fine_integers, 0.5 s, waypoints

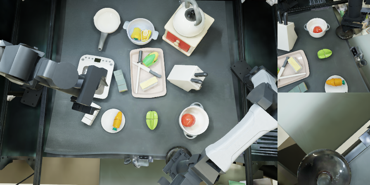R -326 -141 49, -18 18 -97, 70 71 0, 50. L -103 144 260, -22 -71 -67, -95 30 0, 74. Camera -208 27 896, 18 0 -98, -1 -100 0
-32617,-14124,4911,-11020,-26826,-1393,4980,-10253,14367,26031,14156,-19287,6336,7400

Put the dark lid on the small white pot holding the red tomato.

-32784,-13790,3483,-11141,-26744,-1538,4994,-10252,14370,26024,14157,-19290,6334,7400
